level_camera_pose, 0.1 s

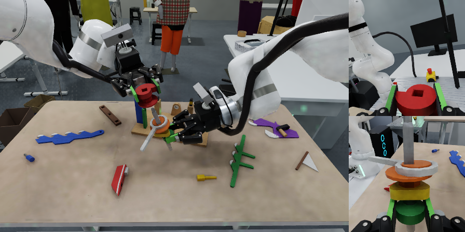R -11 410 443, -93 24 -27, -28 -2 96, 40. L -61 239 406, 41 0 -91, -89 21 -40, 52. Camera 557, 1 61 80, 100 -2 0
R497603361407524473472498596040 L485560352541500409411521460052

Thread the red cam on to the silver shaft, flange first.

R497603361407524473472498596000 L487561350542497409412524459012
